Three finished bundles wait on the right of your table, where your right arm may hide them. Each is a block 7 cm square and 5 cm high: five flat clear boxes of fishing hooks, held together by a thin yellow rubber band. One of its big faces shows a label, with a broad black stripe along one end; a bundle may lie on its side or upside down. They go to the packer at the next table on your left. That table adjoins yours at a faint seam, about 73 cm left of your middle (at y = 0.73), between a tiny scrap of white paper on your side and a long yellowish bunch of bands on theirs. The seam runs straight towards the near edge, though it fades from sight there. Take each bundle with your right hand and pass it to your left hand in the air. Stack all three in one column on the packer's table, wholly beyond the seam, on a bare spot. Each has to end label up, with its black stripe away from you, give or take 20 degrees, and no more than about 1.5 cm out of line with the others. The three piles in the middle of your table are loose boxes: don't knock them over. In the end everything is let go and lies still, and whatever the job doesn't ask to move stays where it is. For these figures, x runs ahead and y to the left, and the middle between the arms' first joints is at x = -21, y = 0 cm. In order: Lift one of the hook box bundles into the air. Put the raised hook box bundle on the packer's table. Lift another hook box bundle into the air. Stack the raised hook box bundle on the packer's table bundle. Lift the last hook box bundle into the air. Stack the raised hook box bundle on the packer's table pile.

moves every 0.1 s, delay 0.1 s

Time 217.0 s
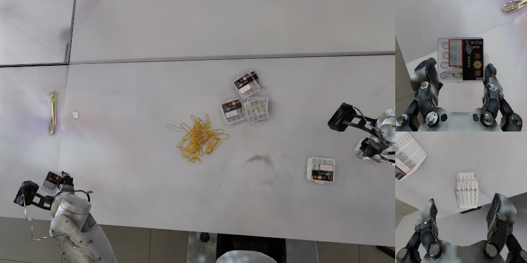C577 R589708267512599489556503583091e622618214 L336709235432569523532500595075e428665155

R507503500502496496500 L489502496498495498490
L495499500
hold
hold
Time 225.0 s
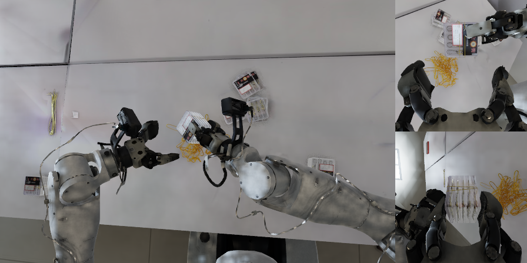C577 R466677281431545557556583503053e584657218 L451674271577549541561462430107e400656169

L519509509
L525513513
L526512512
L522511510
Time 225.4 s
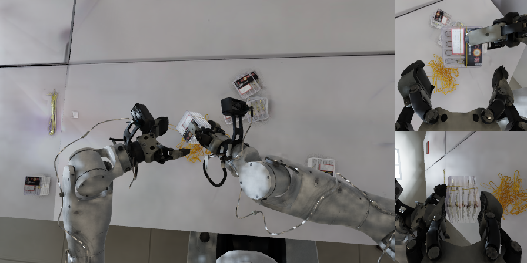C577 R466677281431545557556583503053e584657218 L460680276577549541561462430107e404659172

L515507507
L509503504
L504500502
L502500501
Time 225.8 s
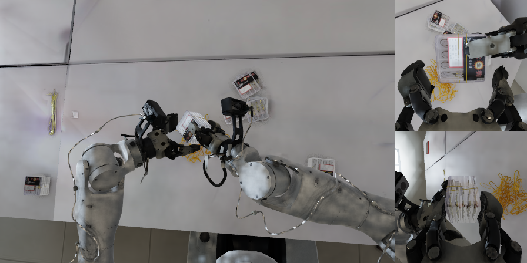C577 R466677281431545557556583503053e584657218 L463681277578548541560462430107e406661174

hold
hold
L501499500500500500460
L501499500500500500460
L501499500500500500460
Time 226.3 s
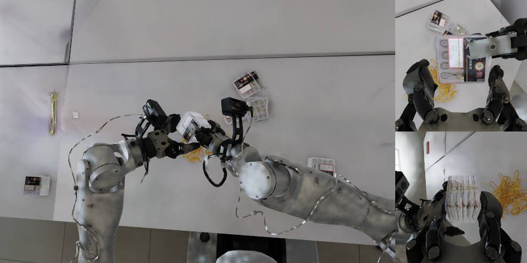C577 R466677281431545557556583503053e584657218 L463681277577548541561462430076e407661174

L501500500500500500460
L500500500500500500460
L500500500500500500460
hold
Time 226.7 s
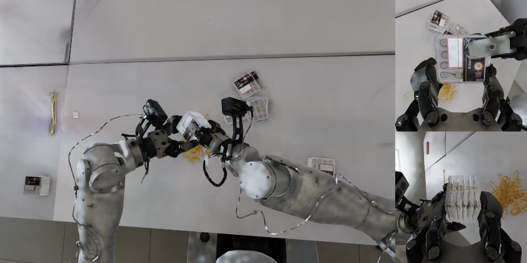C577 R466677281431545557556583503053e584657218 L463681277577548541561462430076e407661174

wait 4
R500500499500500500540
R500500499500500500540
R500500500500500500540
R500500500500500500530
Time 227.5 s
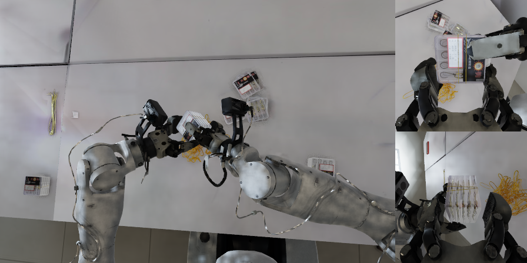C577 R466677281431545557556583503096e584657218 L463681277577549541561462430076e407661174

R500500500500500500516
R500500500500500500507
hold
hold
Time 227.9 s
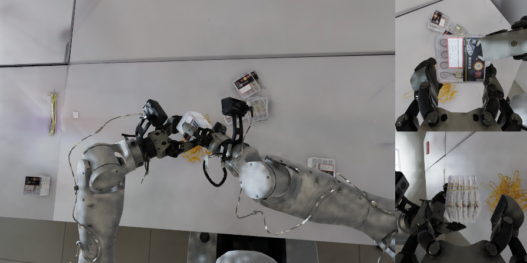C577 R466677281431545557556583503107e584657217 L463681277577548541561462430076e406661174

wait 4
R504498497 L498498499
R507495494 L496497498
R518492489500501500500 L486494495500499501490
R526489484500503501500 L478492492499497501490
R536496486498509504500 L462496494497489503490
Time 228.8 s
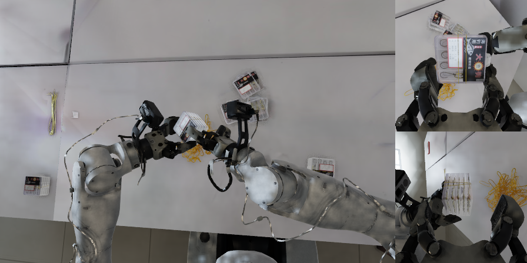C577 R474673276433544560555584501107e591659211 L457679276575549544564461433076e405659170

R541504488497513506500 L451502497495483504490
R548514489494516506500 L443508499492477505490
R551518489492517507500 L439512501491473505490
R553521489490516506500 L438513498491472505490
